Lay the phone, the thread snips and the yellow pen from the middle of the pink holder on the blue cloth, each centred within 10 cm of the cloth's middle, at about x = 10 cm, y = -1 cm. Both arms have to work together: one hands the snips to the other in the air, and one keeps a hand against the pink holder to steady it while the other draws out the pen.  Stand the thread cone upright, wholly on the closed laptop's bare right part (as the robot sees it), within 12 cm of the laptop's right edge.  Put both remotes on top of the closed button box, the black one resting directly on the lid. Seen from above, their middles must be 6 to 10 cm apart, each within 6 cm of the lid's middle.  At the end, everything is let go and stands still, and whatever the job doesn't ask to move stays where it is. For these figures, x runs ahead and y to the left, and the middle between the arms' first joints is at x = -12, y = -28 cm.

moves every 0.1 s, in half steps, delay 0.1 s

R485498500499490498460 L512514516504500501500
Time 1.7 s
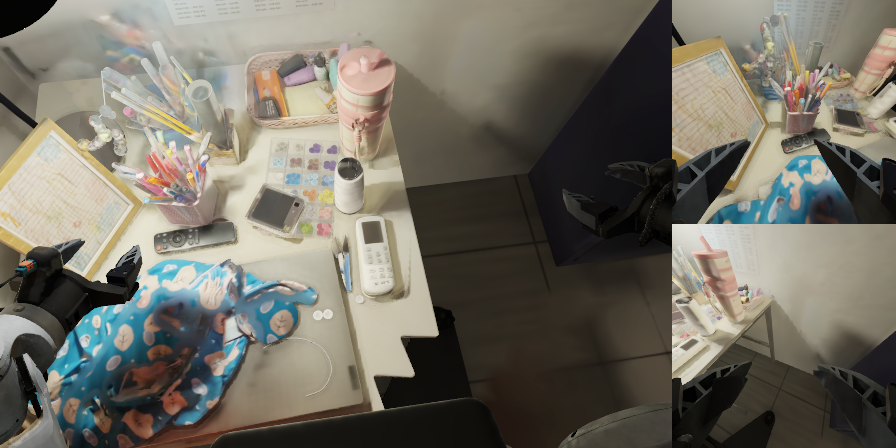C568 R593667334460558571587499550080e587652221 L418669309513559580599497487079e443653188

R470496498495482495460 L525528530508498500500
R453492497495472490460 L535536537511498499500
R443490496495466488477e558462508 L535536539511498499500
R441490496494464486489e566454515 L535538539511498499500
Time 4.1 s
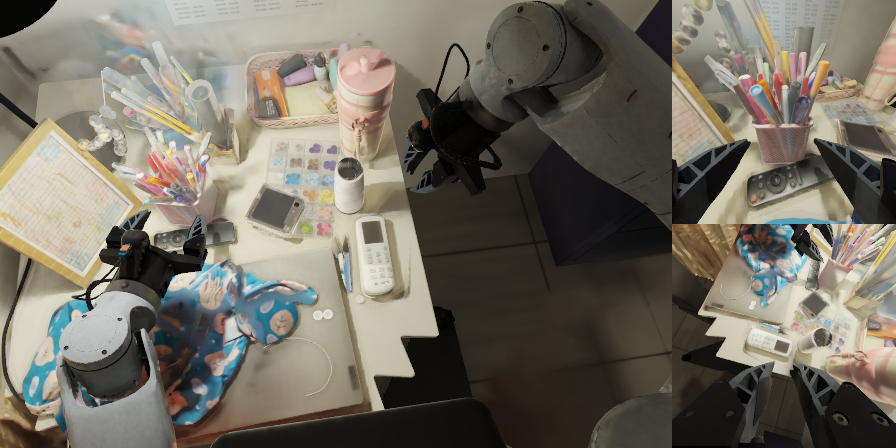C568 R525656330461592490459493591025e603613281 L434687329509542590600500490079e458658196

R439490503512466487500
R439490503512464487500
R441490504512464487500
R441490504512464487500
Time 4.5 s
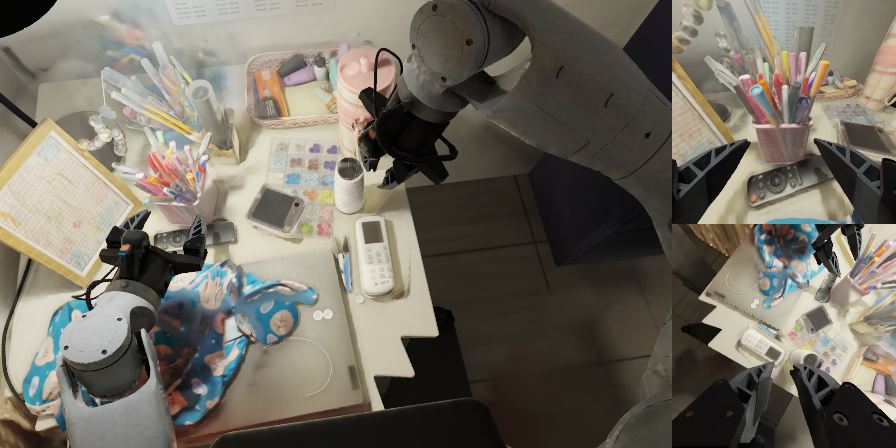C568 R512655330472595489437490577025e593606292 L434687329509542590600500490079e458658196

R441490504510466486500
R441490504510466486500
R440490506512464489500
R440492506512464489500
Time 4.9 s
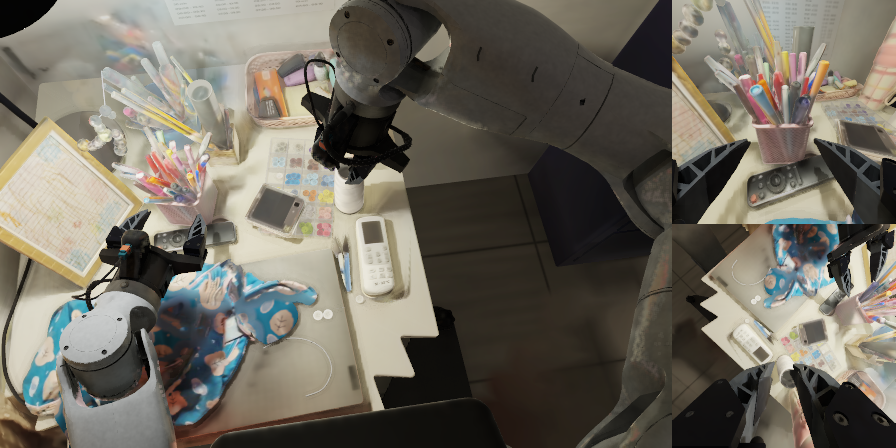C568 R500653331484598491419492558025e580598301 L434687329509542590600500490079e458658196

R440494506511466491500
R442496506513466491500
R443498509512464493500e438460513
R443498509512464495500e441456510
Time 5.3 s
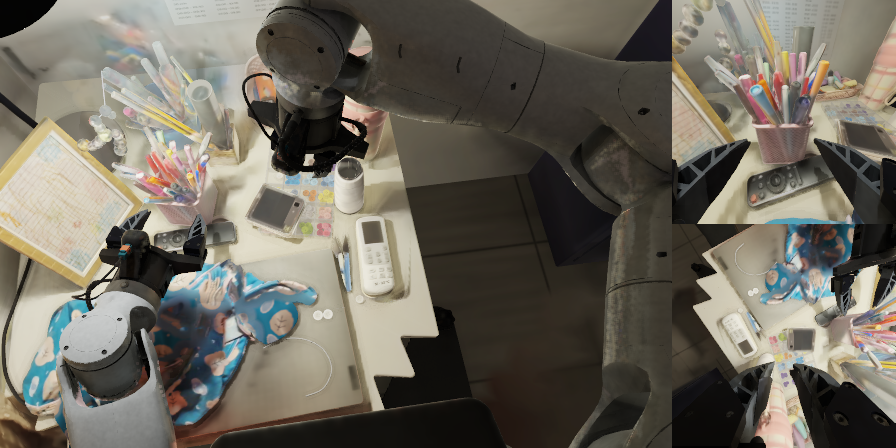C568 R488652332491600496406493534025e566592305 L434687329509542590600500490079e458658196

R448498514514466494500
R447500512514464496500
R445502511511464499500
R447502512511466499500e452468499
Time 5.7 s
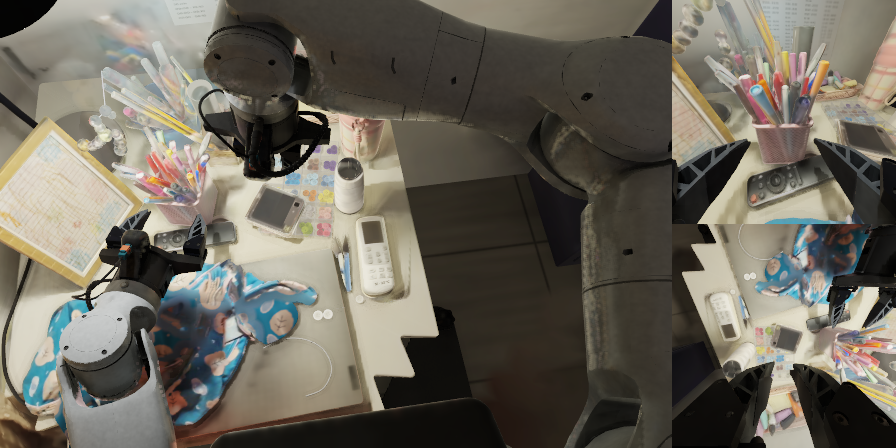C568 R477652334494600503401494508025e555587307 L434687329509542590600500490079e458658196

R448504514513466499500e454460495
R453502518513464499500
R453504518512464501500
R451506517512466503500
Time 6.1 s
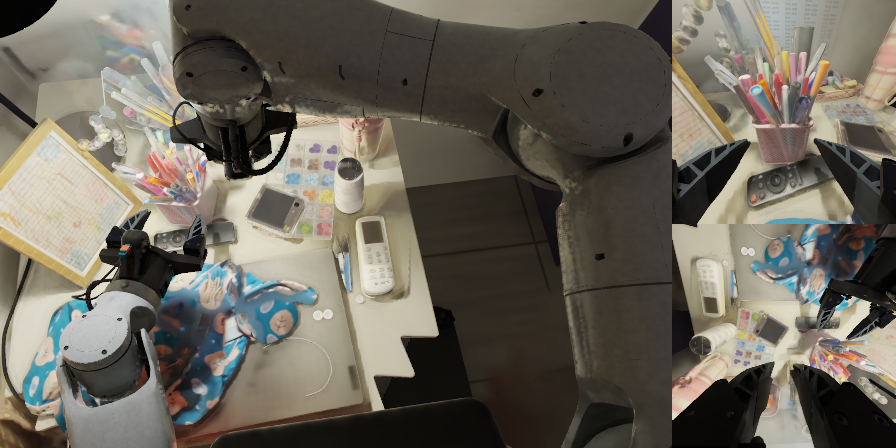C568 R466653337491599509402493481025e546582306 L434687329509542590600500490079e458658196

R452508513509466505500e468490495
R454510514509466505500e468494495
R457506521512464503500
R454508516510464503500
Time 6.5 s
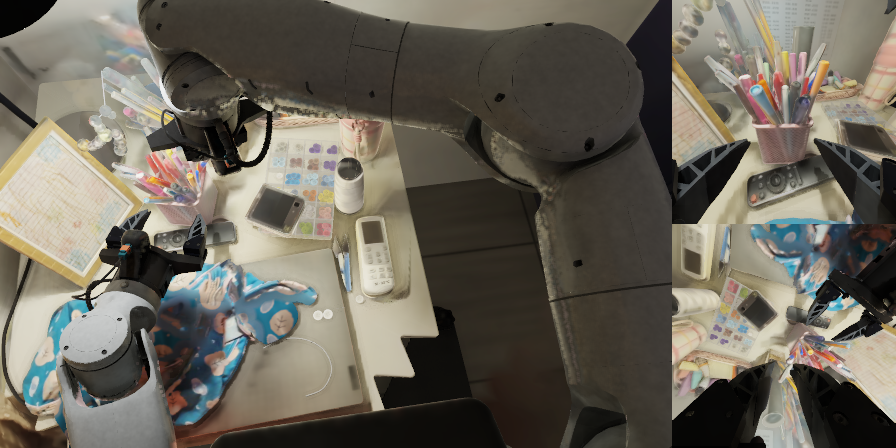C568 R456654341484598514411492455025e540582305 L434687329509542590600500490079e458658196

R452510513509466505500
R451510513509466505500
R455510512507468504500
R472508504503480503500
